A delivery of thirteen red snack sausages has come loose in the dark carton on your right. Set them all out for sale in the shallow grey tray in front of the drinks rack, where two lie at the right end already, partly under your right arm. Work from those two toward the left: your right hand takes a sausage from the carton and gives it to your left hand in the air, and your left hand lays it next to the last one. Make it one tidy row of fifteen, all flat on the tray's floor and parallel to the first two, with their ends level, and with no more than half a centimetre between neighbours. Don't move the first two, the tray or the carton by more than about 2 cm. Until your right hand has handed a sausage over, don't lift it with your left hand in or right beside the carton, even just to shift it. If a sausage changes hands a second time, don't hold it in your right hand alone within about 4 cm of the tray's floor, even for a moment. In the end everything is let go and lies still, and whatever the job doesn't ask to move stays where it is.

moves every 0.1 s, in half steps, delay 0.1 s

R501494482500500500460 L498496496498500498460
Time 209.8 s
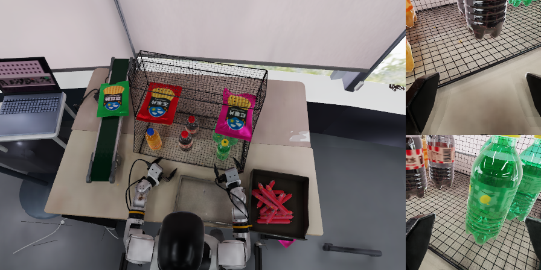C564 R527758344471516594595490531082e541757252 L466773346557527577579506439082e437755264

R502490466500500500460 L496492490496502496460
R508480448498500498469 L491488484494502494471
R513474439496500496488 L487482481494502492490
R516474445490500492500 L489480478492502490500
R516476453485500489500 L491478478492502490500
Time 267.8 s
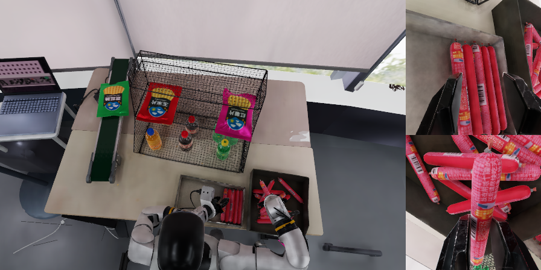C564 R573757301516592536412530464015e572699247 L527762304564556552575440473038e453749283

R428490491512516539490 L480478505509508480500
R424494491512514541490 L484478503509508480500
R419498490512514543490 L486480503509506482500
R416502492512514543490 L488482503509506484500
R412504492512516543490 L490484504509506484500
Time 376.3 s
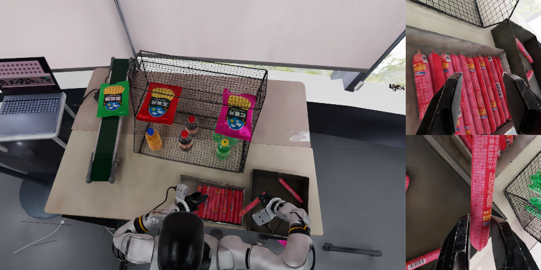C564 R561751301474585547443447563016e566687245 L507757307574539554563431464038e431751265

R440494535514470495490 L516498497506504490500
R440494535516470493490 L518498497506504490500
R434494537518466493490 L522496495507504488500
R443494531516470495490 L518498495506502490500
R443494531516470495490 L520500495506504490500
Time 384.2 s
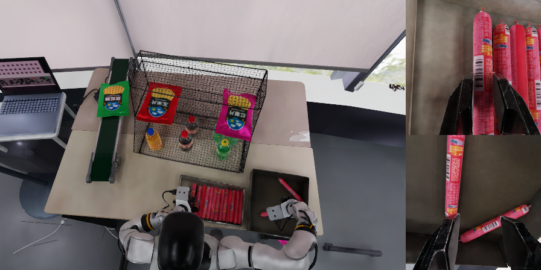C564 R588760296506595529474473593036e569691248 L493775307531575558595472485015e435752270

R527510481492514496500 L496510500
R527510481492514496500 L496510500500498502504
R525510481492514498500 L498510500
R521508481494510498500 L498508500500500502490
R517506483494508498500 L498506500
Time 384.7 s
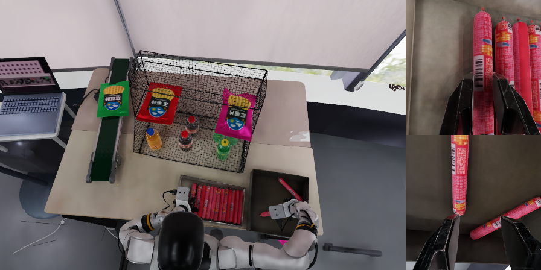C564 R591762295509596526481476595036e569693249 L493776307531575559595473485015e435752270

R511504483494504498500 L498504500500498500504
R509504486494504498500 L496504500
R509502488 L496504500500498500490
R509502488
R508502490 L498502500498500502504
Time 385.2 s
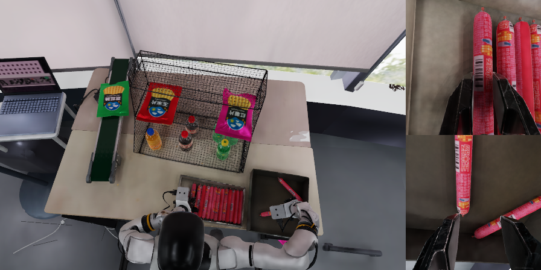C564 R592762294509597524483478596036e569693249 L493777307531575559595473485015e435752269

R506502492
R504500496 L498502500498500502490
hold
L500500500500500500504
hold
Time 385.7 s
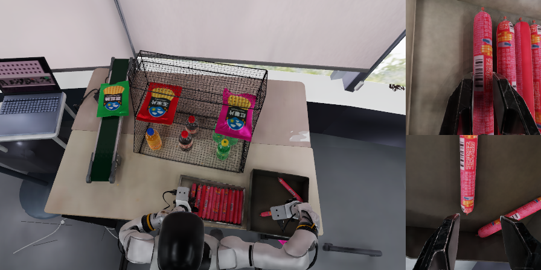C564 R593763293510597523483479596036e570693250 L493777307531575559595473485015e435752269

R502508498496500500500 L500498494500498500506
R506516498490498500500 L500496490
R508532500480498501500 L502496490500498500514
R508542502472496499500 L504496494500500500505
R510540502472496499500 L504496496
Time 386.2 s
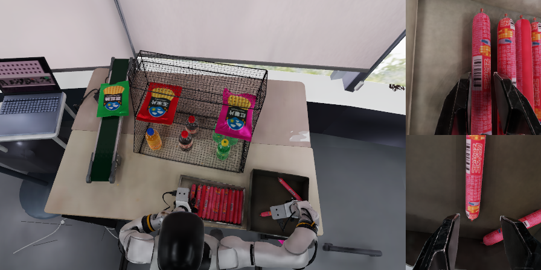C564 R593767292508599515483487598036e571697252 L493776306529576559595473486022e436752269

R512536499474496497500 L504496498
R512530499484498497500 L506486498
R510526502494498496500 L508476498
R508520504500498498491 L518478495502502498521
R504520504500498498491 L524482495502502498521
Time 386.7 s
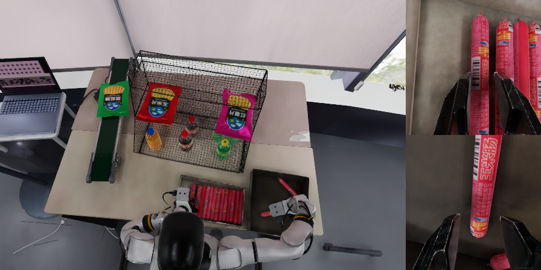C564 R595775292509600501482500598034e573706258 L493775306528576559596475487026e437752270

R502514500500498498489 L520494497502502498512
R502506500500498498493 L508502498
R500502500500498500482 L502506500
R500500500500498500485 L504506500
R500500500500498500492 L510504500
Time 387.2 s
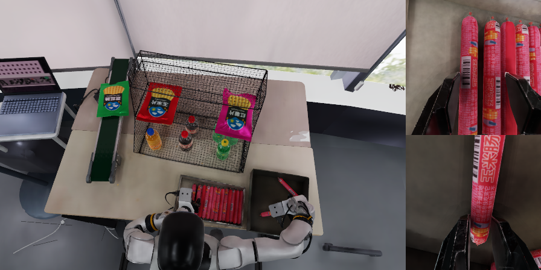C564 R595777292509600502482500598016e573707258 L496774305529576559596474486042e440753271

R498502502500498500492 L514500497
R498482502500500500492 L516498497
R498464502 L516496497
R496440504514500503490 L512494499
R494426510528500507490 L506492500
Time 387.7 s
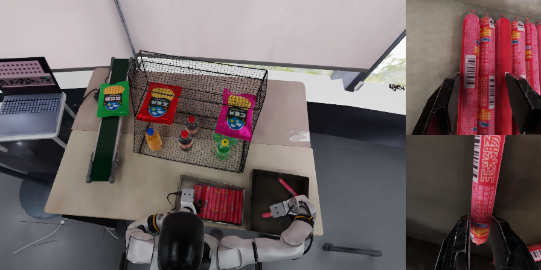C564 R596773291510599501482501598016e572705257 L498775305529576558596474486042e441754271

R491424512532498509490 L500486506
R485436513531498511490 L500480510
R486450511524498509490 L498480510
R490472506514500507490 L500476508502504490500
R492490506506500506490 L500470506501508486500
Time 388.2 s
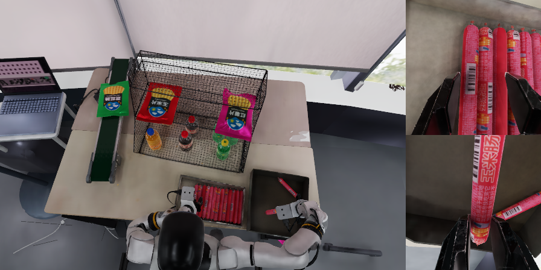C564 R596759292507598520482481596016e570695251 L498772307529575559596474486042e442753273

R496498504 L504466504503508484500
L506474502503506486500
L504478500503506486500
L500482500503508486500
L498480500503508484500
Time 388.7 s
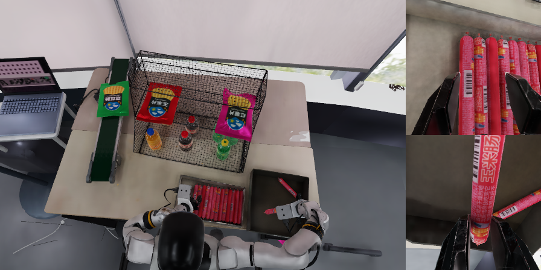C564 R595758293505597522482480596016e570695251 L497767308538572559592466482042e438752273

L500478500503508484500
L500478498503508484500
L502482498503506488500
L502488498502504492500
L504492500
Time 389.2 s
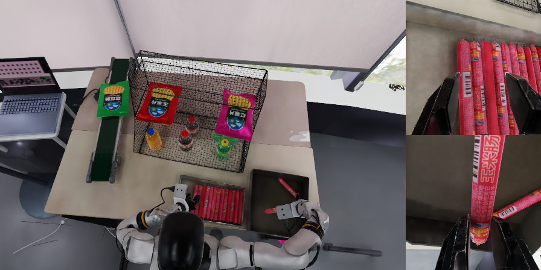C564 R595758293505597522482479596016e570695251 L497764308546567558588459477042e433750272

L502496500
L502496500
hold
hold
R486494507506490500490 L504494500502502496500
R470490511510482500490 L506492500502502492500
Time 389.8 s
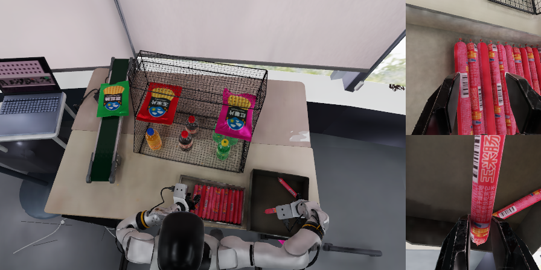C564 R595758293504597523482478596016e570694250 L497764308548566558587457476042e432749272

R449486516514470497490 L510488502505504486500
R437484523518464497490 L514484503507504482500
R425482529522462497490 L516482505509504482500
R421484532522460497490 L518482503509506480500
R445490523514472497490 L512488503505504486500
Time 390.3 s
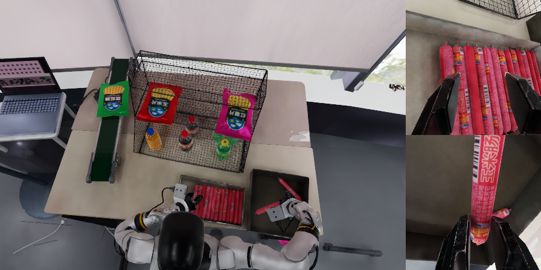C564 R583755298498593536462466586016e568689247 L500761307558558557580448472042e431750269

R445492523514472497490 L512488503505504488500
R437490527516472497490 L514488503507504486500
R445490525514474497490 L512492503505502488500
R441490525514474497490 L514492503505502488500
R435490529518470495490 L518490501507504486500
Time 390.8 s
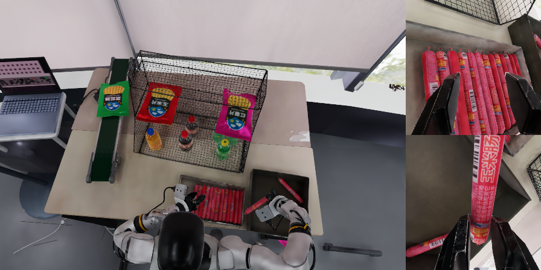C564 R570753303490589545447457573016e566687245 L503759307566549557573441467042e431750267

R441490525516474495490 L516492501505504488500
R439492525516472495490 L518494499505504486500
R431492529518468497490 L522492497505504484500
R441494525516472497490 L518494497505504488500
R439494525518472497490 L522494497505504486500
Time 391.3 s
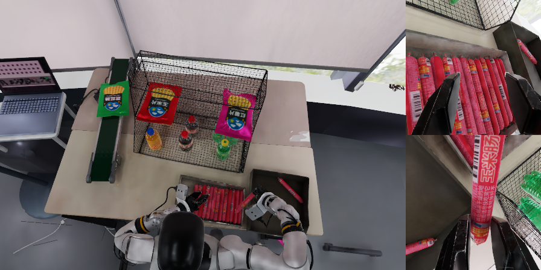C564 R556752308481583552434450556016e567688246 L507757307573539557565434462042e432751265

R431494527520468497490 L526494497505506484500
R443494523518472497490 L520496497505504488500
R443494523518472495490 L522496495505504488500
R439494523520470495490 L526496493505506484500
R447494520518474497490 L522496495503504488500
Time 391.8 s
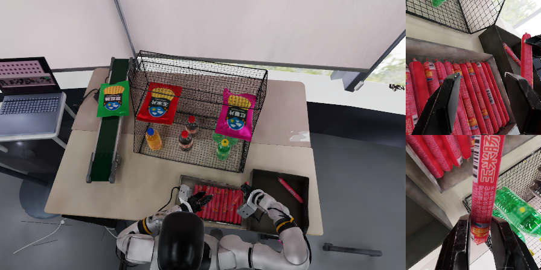C564 R544751312470577556425445536016e569691248 L512755306578529555556429458042e434753263

R457494516518476495490 L520498495506504490500
R459496514518476497490 L522496493505504488500
R457496514516474497490 L522498493505504488500
R466494512514480497490 L518498493504504492500
R472494509514482497490 L516500493502504492500
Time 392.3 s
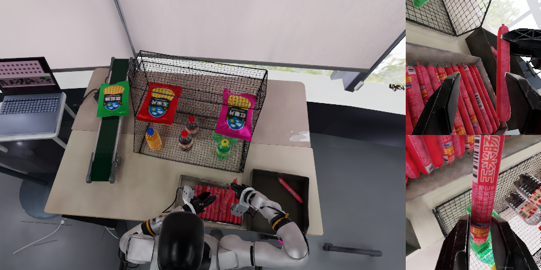C564 R535752315461572558420442518016e571695252 L516755306582520554548426454042e436755262

R476494507514482497490 L516500493502504492500
R474496505512482497490 L516498493502504492500
R476498505510484498490 L516498493504504494500
R476498505510484498490 L516498493504504494500
R476496505512484499490 L516498493504502494500
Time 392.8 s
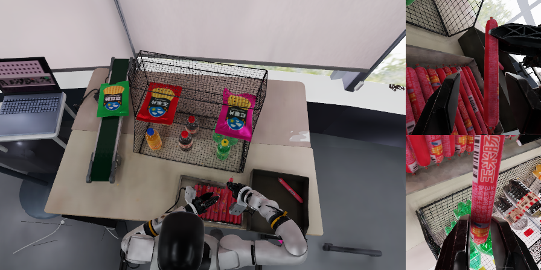C564 R531752316456568558419442507016e571697254 L518755305584515552543424452042e438755261

R482494503510488500490 L512500493
R488494503508492498490 L508500494
R490496500504494498490 L506500494
R490496500504494498490 L506498494
R492496500504496498490 L506498496
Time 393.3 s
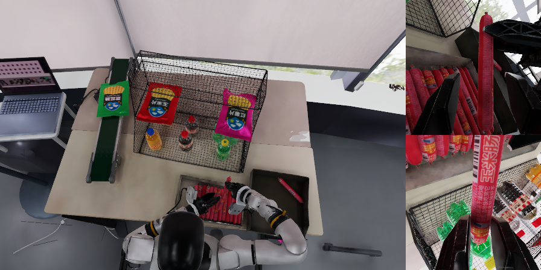C564 R529752317454566559419442501016e571698254 L520755305584512552542424451042e439756261

R492496500 L504498496
R494496502 L502500496
R498498502
hold
hold
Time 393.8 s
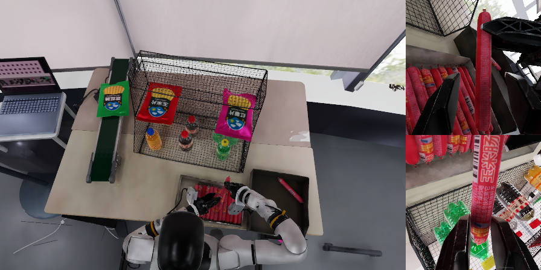C564 R529752317453566559418443499016e572699255 L520755305585512552541424450042e439756261

hold
L512498505500502500500
L523500513502504502500
L531504521502506504500
L531510521500506506500
L529510517498504504486
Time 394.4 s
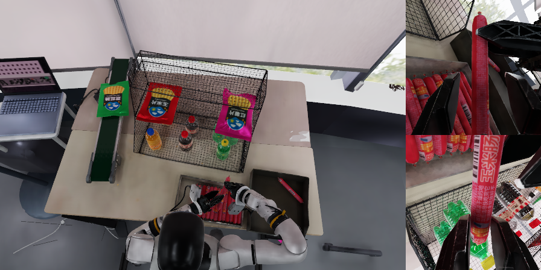C564 R529752317453566559418443499016e572699255 L524754307586511550541425447042e442756264

L523510515498502502486
L512508509498500500474
L506504506498500500480
L502500504500500500490
L500500504500500500494
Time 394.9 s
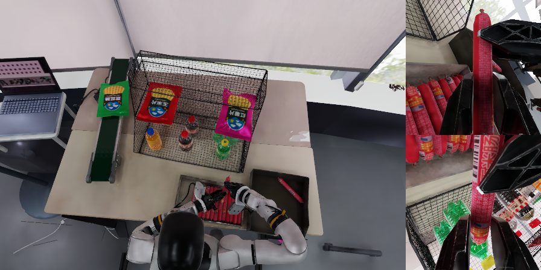C564 R529752317454566559418443499016e572699255 L528755309586512549541425447015e446757267

L500500504500500500494
L500500504500500500494
R498500498498498502514
R498500498498498502509
R498500498500500500505
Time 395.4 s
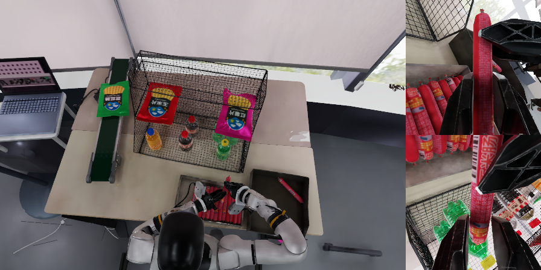C564 R528752317453566559418443498022e572699255 L528755309586512549541425447015e446756267

hold
R504500502
R504502500
R514492489498504500511
R523480479496508502511
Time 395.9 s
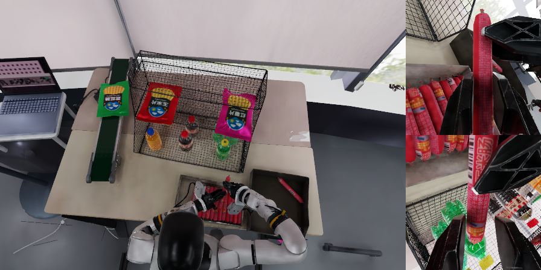C564 R528751317453566559418443498027e571698254 L528755309586512549541425447015e445756267

R525482479492522508507 L484502499496498506490
R519490483491534512500 L468504499494496510490
R524498489489540515500 L444508499493492516504
R532502491489542513500 L428512497489488521500
R526504495490530510500 L446508498491490516490
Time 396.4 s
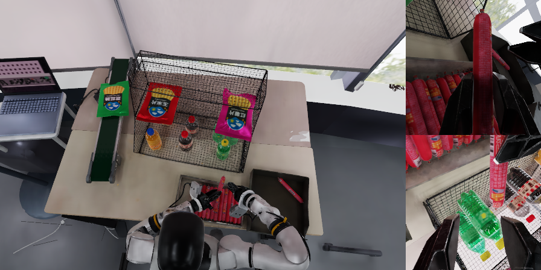C564 R535748314463566565422440517036e569691248 L521757310583521552549427451015e441755267

R528506493490530510500 L446506498491490516490
R534506492490534510500 L434512499489488523504
R530506493492530506500 L442514499491490518500
R534508492490532508500 L444512499489490519490
R542510492488538511500 L434520499487488525490
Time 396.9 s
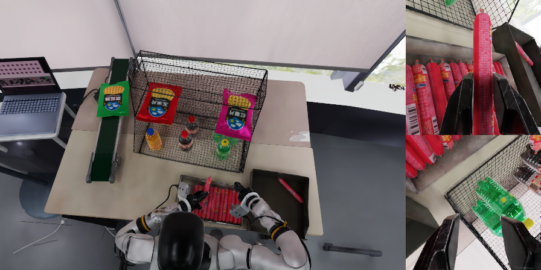C564 R541747313474568569432437536036e567688245 L508759309574537556563433461015e432751265

R554510492487544513500 L424524499485484531504
R556512489487546513500 L430524499485484531500
R560512489486546511500 L440526499483484531490
R564514491488546511500 L446530498483484533490
R566514491488546511500 L456530500485484533504
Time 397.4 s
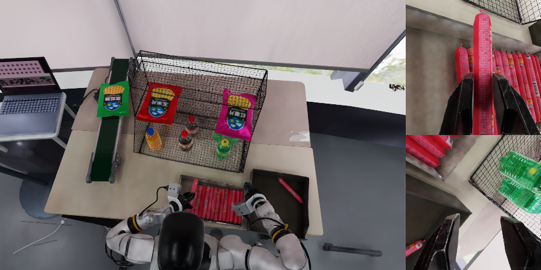C564 R551749312490572569452436559036e565686243 L494764309558558558580445475015e425747265

R568514491488546511500 L462532500485484533500
R570514491488548511500 L480538497489488523490
R570516491488548511500 L492546496493494512490
R570516491488546511500 L496546500498496506504
R570516493489546513500 L498538502
